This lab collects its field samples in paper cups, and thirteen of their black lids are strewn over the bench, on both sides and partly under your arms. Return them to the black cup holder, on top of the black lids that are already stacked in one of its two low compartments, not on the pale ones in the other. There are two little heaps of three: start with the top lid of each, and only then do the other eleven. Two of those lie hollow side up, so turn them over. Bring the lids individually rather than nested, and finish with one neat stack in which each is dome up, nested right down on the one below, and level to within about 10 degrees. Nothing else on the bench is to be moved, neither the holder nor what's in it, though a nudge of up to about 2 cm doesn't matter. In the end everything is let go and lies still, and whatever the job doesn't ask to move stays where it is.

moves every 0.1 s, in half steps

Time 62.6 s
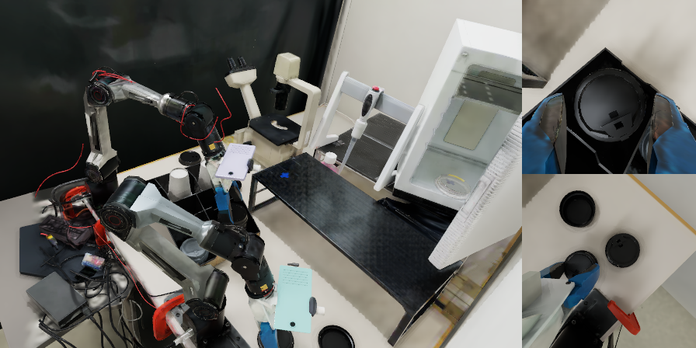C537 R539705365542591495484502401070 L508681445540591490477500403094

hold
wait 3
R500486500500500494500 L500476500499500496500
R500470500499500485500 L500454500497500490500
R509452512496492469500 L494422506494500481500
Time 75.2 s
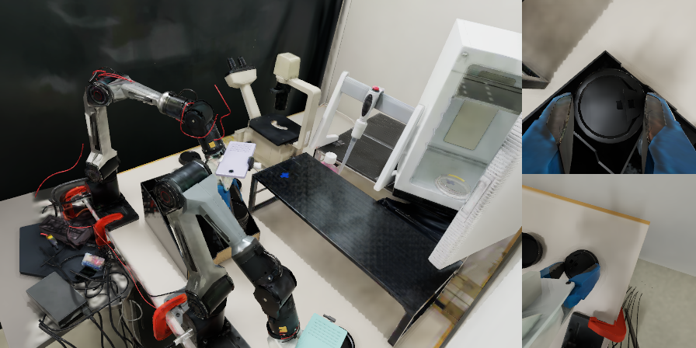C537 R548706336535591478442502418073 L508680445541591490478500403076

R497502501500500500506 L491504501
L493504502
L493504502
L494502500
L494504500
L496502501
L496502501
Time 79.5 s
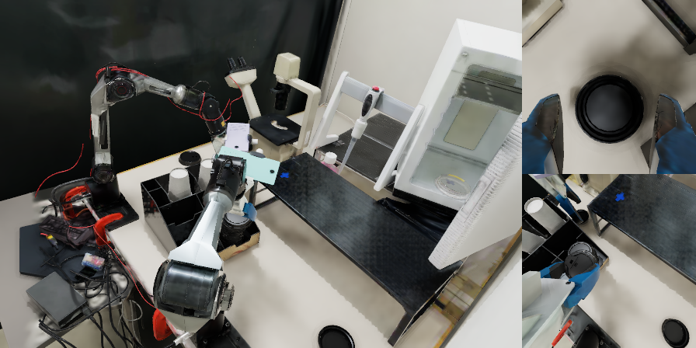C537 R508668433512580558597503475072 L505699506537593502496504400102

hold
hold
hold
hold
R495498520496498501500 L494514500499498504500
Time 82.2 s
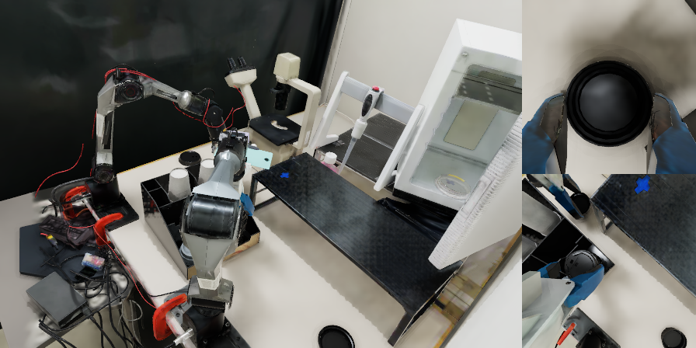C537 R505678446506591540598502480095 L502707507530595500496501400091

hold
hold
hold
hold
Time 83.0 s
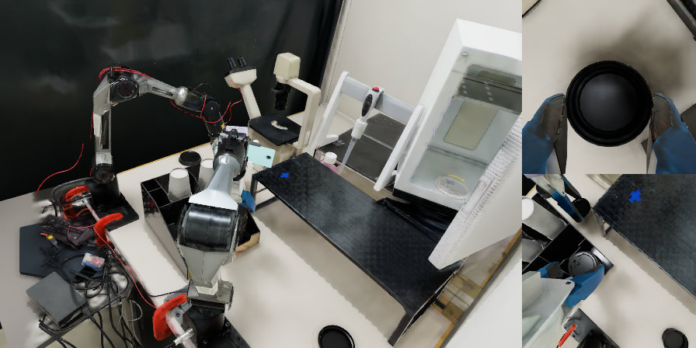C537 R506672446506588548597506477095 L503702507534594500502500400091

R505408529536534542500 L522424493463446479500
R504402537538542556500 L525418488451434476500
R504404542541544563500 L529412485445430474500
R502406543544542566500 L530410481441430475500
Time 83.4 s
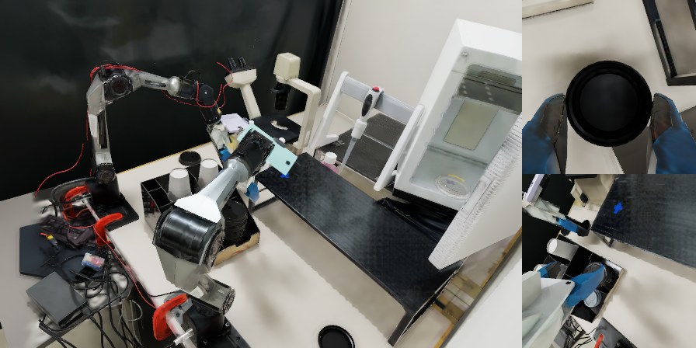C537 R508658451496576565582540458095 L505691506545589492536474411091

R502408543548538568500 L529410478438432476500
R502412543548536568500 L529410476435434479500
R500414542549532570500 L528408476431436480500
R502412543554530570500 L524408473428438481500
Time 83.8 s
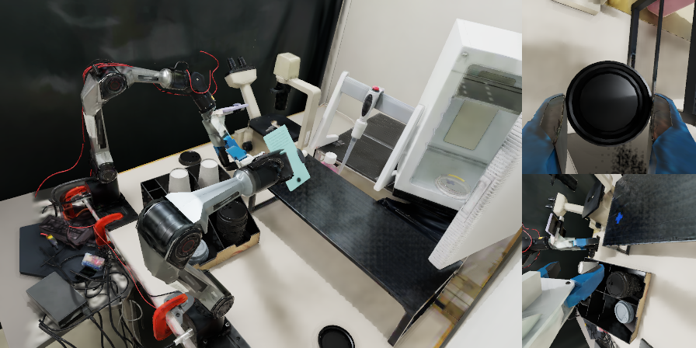C537 R510646458488553584549576458095 L508679503558580482560443444091

R504412544554526570500 L523408470426440482500
R506412542555522568500 L520410467423444484500
R509416541547514555500 L517414464420448487500
R509422539540508544500 L516412461417450488500
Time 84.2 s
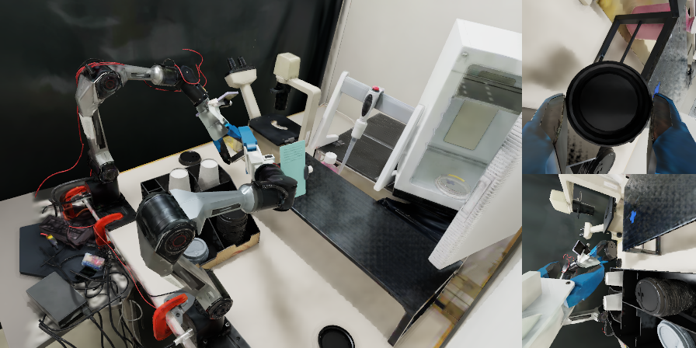C537 R513633465487524596515596478095 L511666500571566473566426492091

R508446526525502526500 L513410456413454488500
R502468513514500515500 L511406455411456488500
R494486504506498506500 L508404452410462490500
R493492502502496505500 L507400450408464489500
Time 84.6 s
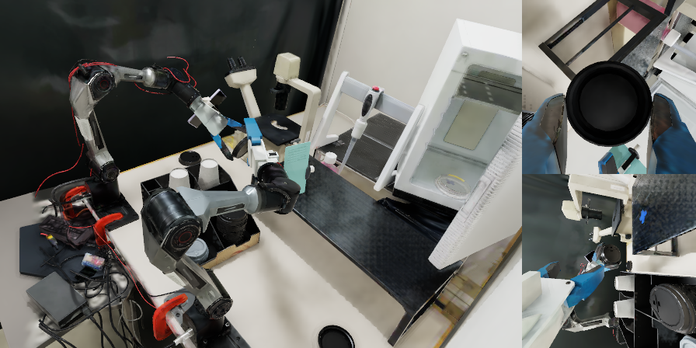C537 R514629467488516598508598485095 L512654493581548465559431542091

R493494502502496505500 L502396439406470490500
R493494502502496505500 L497392431404476490500
R495492502 L486394414415486489500
R497494501 L477396403424494488500
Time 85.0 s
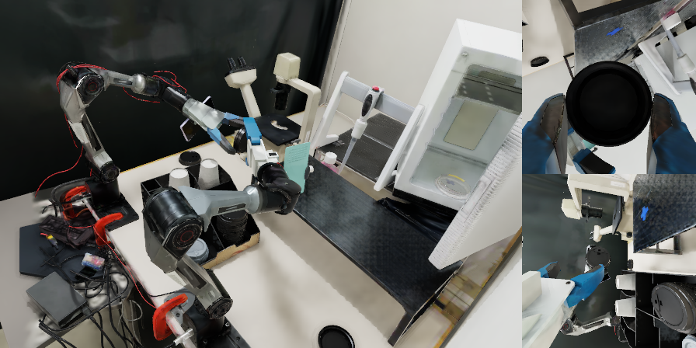C537 R513629467486515598507599485095 L511640481587526458549459577091

R499496502 L472418405449502488500
L468436415469506491500
L478460448486504493500
L490476475491502495500
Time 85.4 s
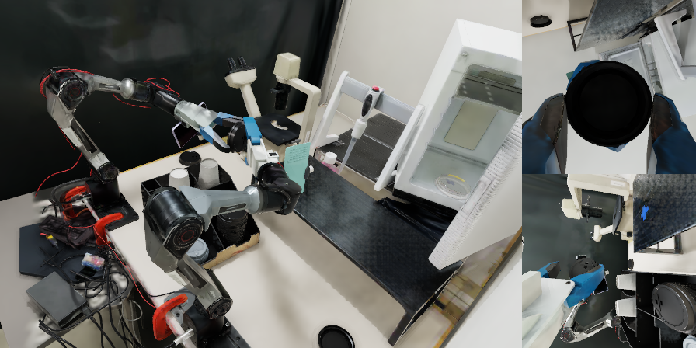C537 R513629467486515598506599485095 L507631469587516453550470581091

L497486490495500496500
L499488496
L499490496
L499490496
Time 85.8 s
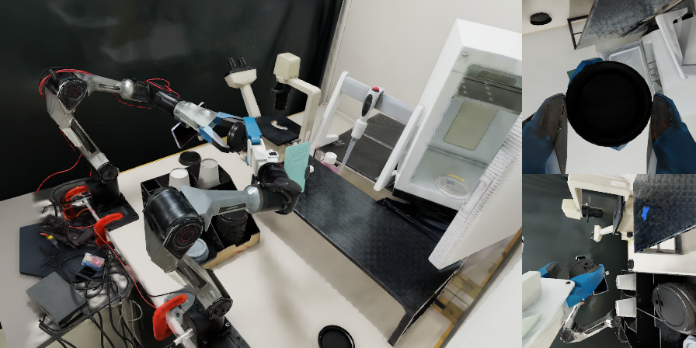C537 R513628467486515598506599486095 L507631469587515453550470582091

L501490498
L501492498
L500496500
hold
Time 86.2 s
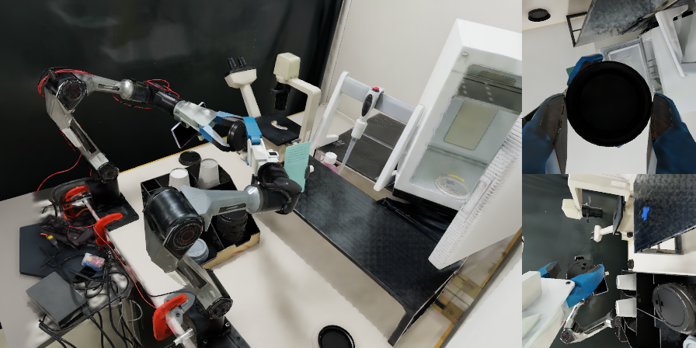C537 R513628467486515598506599486095 L507630468587514453549471582091

hold
hold
R485502507500494500500
R471504515499488502500
R465504522499486502500
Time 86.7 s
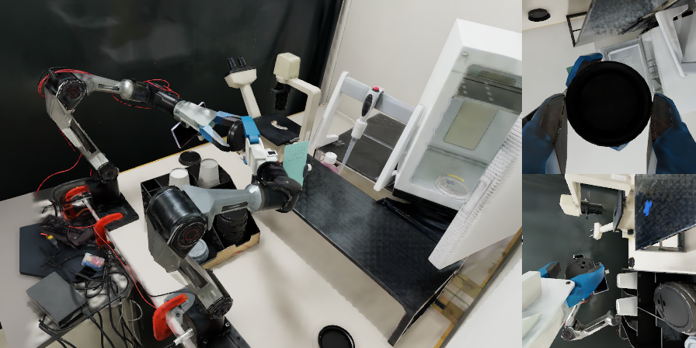C537 R511629469482515597506599486095 L507630468587514453549471582091

R467504520499486502500
R473504516500488500500
R480504514498492499500
R487502508498494499495
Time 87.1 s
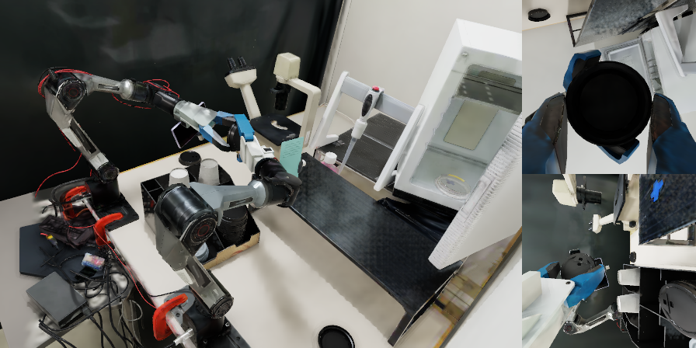C537 R506629472475515596505599486095 L507630468587514453549471582091

R494502504501498498495
R499504502498500499492
R502504501498500499492
R502504501498502499492
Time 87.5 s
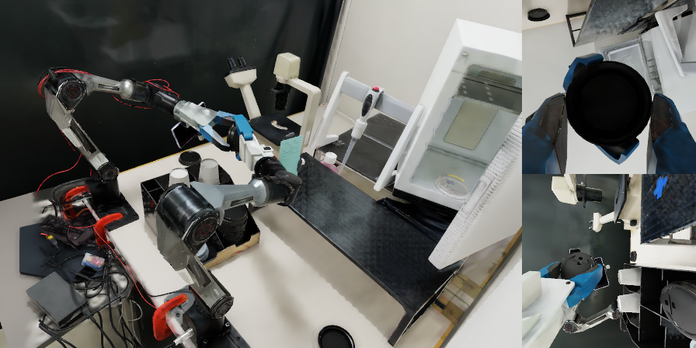C537 R506629472474515595505599486085 L507629469587514453549471582091

R502504501499502497492
R500502500501500498492
R502502501501500498495
R502502501500500500495
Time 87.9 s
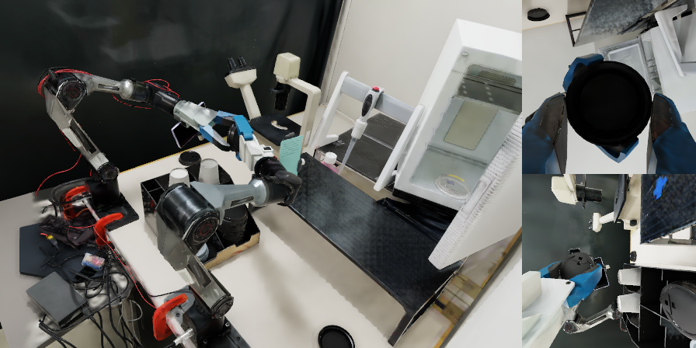C537 R506629472474515595505599485083 L507629469587514453549471582091

R500502500500500500506
R501502498
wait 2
L501500498500500500514
L501500498500500500513
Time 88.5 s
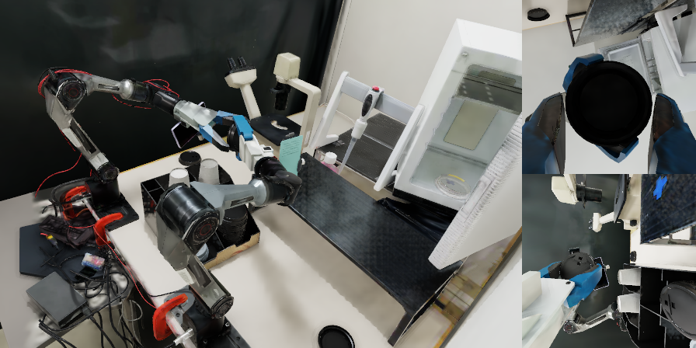C537 R506629472474515595506599486083 L507629469587514453549471582099

L501500498500500500508
L500500500
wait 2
L483504513500490500500
L467508527501482498500
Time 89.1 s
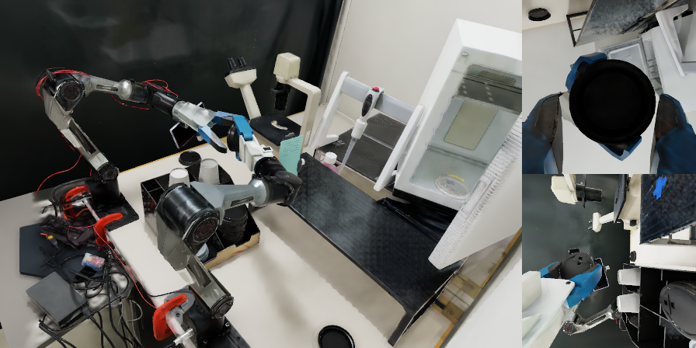C537 R506629472474516595506599485083 L505630468588513454548470583103

L450520550516470497500
L445528567530462498500
R499510491494502492500 L447536579557462501495
R500522481488502481500 L452546587576464506495
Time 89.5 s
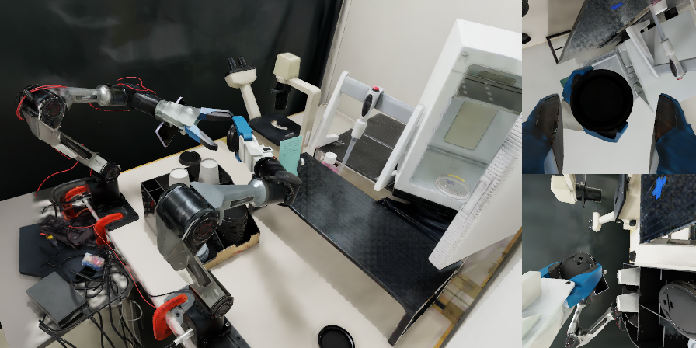C537 R505630471474517595508599485083 L496632478595518474531454583101

R502536471479502463500 L457552597590470517494
R507546467471504450500 L459558604594472522500
R515552463467502431500 L457556610595480531500
R516556459465498420500 L455552616596486536500
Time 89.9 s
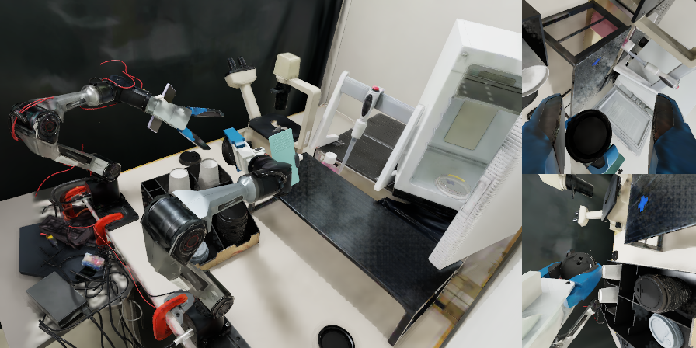C537 R503638465479538590535589470083 L489641491593536498531423555097

R518562453467494414500 L454554619591494543500
R525562454470492411500 L451558623590500546500
R527562452475486409500 L450560624586506551500
R529560455481480409500 L449562626585512555500
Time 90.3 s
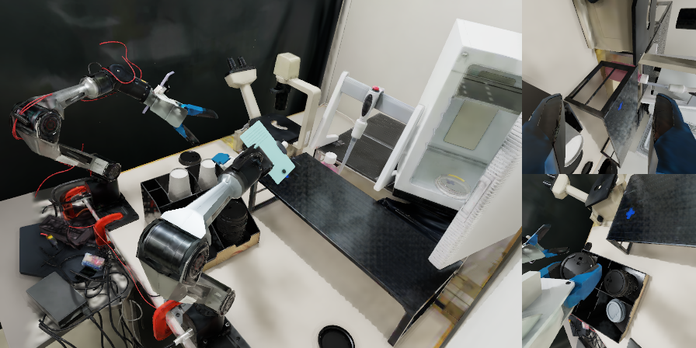C537 R502652456493562578574555462082 L481650508582554517552416514097

R529560459488476413500 L449568626579520559500
R526564462493472417500 L449570626576524561500
R524558473497472431500 L450574624573530564500
R520546484500474445500 L452578625568534566500
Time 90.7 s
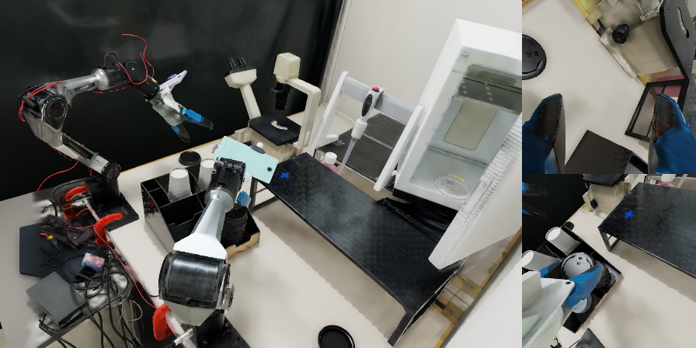C537 R503667447507570571595517474082 L473664524564571528577440477097

R518534496500482464500 L452586623563540569500
R511526504500488477500 L453590621558544571500
R509506512503494486500 L457606610544546568500
R507492517507498492500 L462618601531546568500
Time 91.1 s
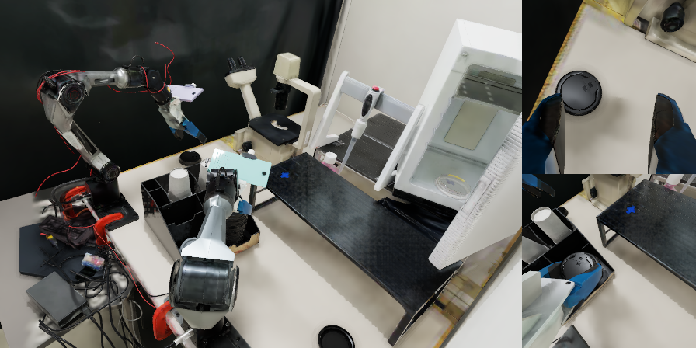C537 R505673444511572569598505480082 L465683539541585533582481447097

R504484518508498494500 L473610575516534552500
R504484518508498494500 L485594556506524538500
R504486518508498496500 L495550539505514521500
R504486518508498496500 L504516531507510509500
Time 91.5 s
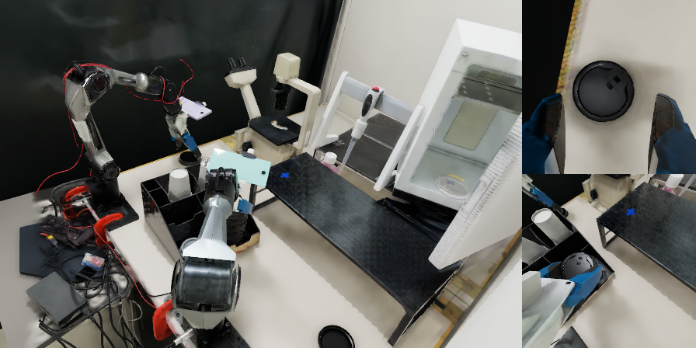C537 R505672445511571570598504480082 L461699543527592528578496438097

R504488514508498496500 L507494528510506501500
R501492509 L509490529511506500500
R502496505 L507490528511504500500
L508490526510504501500
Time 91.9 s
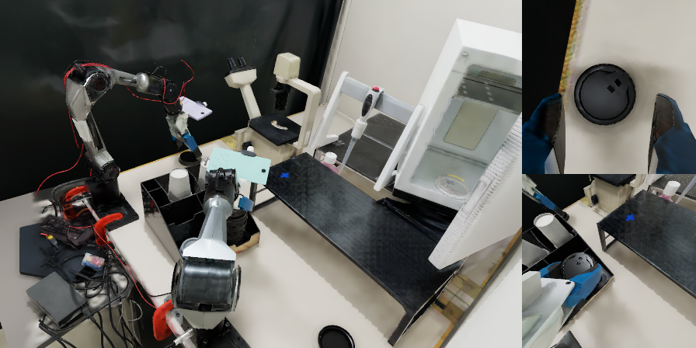C537 R505671446512569572598503481082 L461698545527592529577498437097

L505492521506504500500
L504496512
L501500504
hold
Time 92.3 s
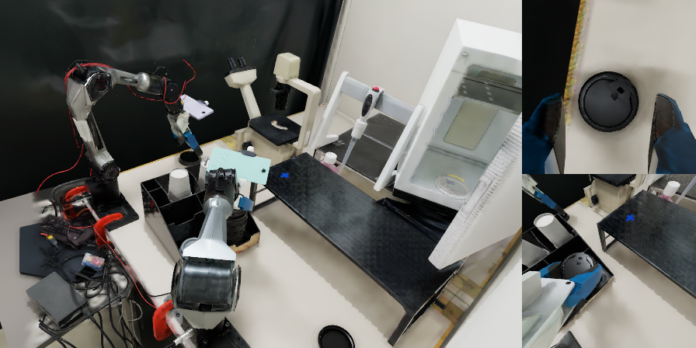C537 R505671447512569572598503481082 L462697547527591531576500435097

hold
hold
hold
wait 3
R501506503497502501500 L501510498503500497500
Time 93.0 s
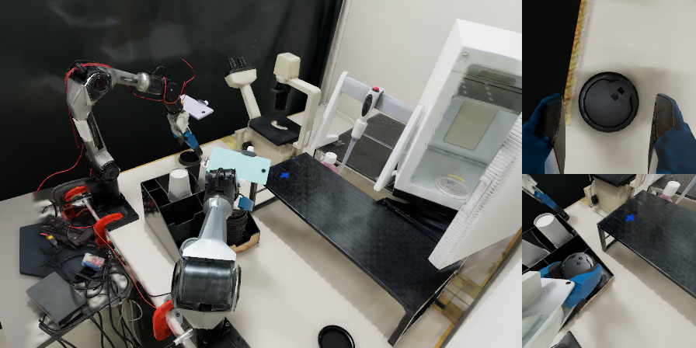C537 R505671447512569572598503481082 L462698547527591531576500435097

R502512505494502500500 L503520499509500493500
R502516505493502502500 L501534498506500496500
R503514503494500500500 L501536498500500500500
R501510503494500500500 L502530501497500503500
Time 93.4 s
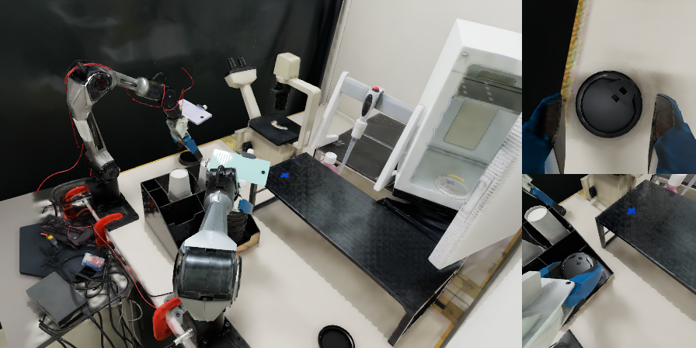C537 R505675447512572568598502480082 L462703547528590533576500435097

R501508504 L501530498494500504500
R499508502496500501500 L501520498497500503495
R499508502 L501508498497500501495
R499506502 L502500501500500500492
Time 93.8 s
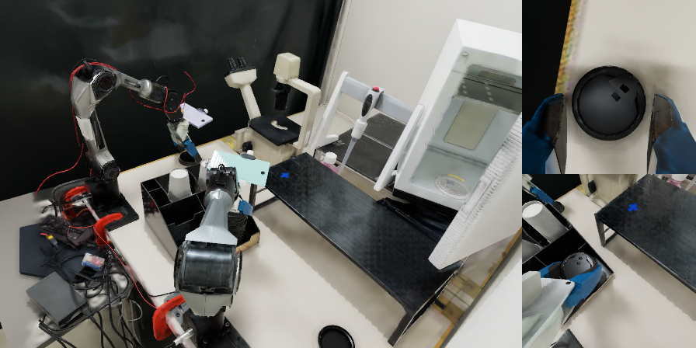C537 R505677447512574566598502480082 L462706547527591531576500435091

L502498501500500500492
L502498501500500500492
L502498501500500500492
L502498501500500500492
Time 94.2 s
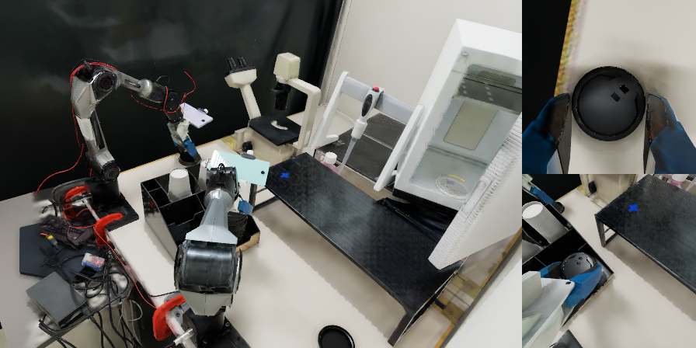C537 R505677447512574567598502480082 L462706547527591531576500435080

L502498501500500500492
L500498500500500500492
L499500497500500500492
L499500497500500500495
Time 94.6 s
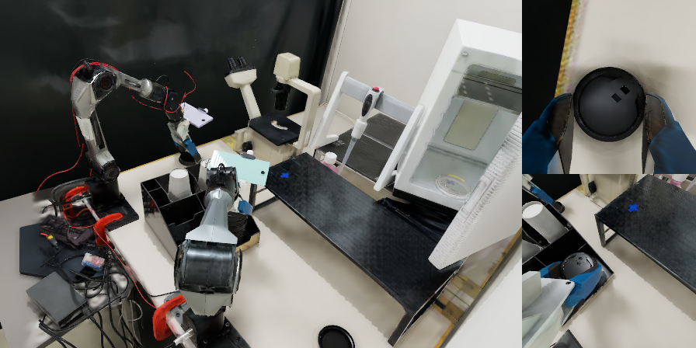C537 R505677447512574567598502480082 L462706547527591531576500435076

L499500497500500500495
R501504498496500501500 L499502497500500500506
R501508498
R501506498
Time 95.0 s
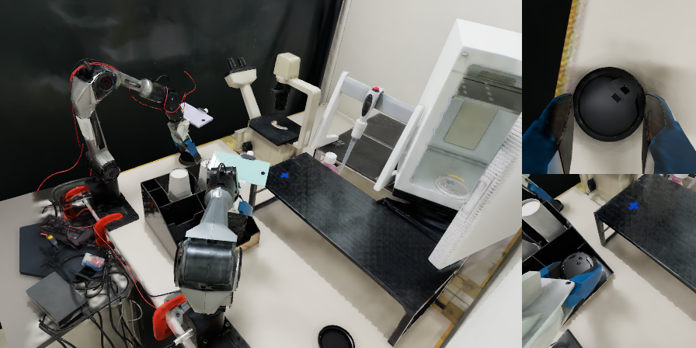C537 R506678447512575566598502480082 L462706547527591531576500435076

hold
R500500500498500499517
R500500500498500499517
R500498500500500500510
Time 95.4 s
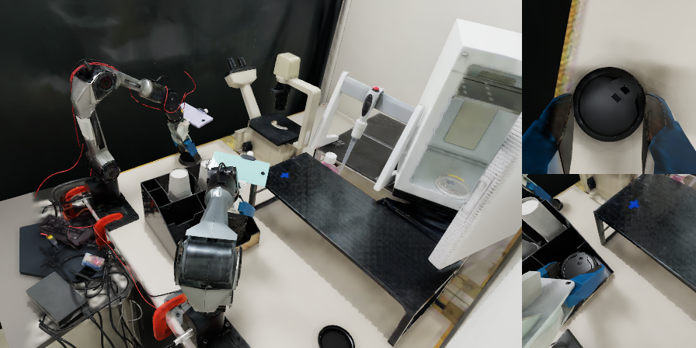C537 R506679447512575565598502480098 L462706547527591531576500435076

hold
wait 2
R500472500508500501500 L501478498506500496500
R500448500519500500500 L501456498510502491500
R514426486530506498500 L517424487516506484500
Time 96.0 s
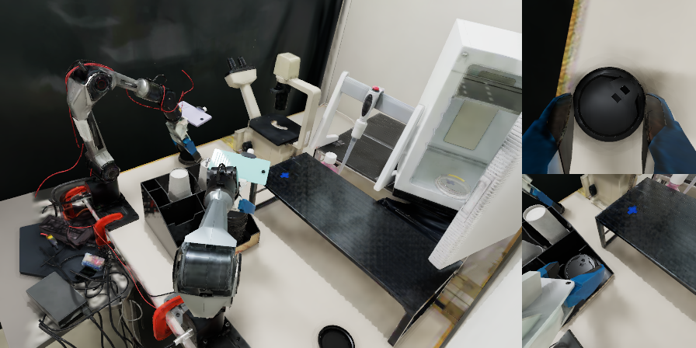C537 R505674447512571569598503481098 L462702546530589534576499435076

R529416472537510498500 L531402477521512482500
R564430444540526495500 L558382457522520480500
R590446424541536491500 L571374442520526479500
R612470406538550488500 L582376429516532480500
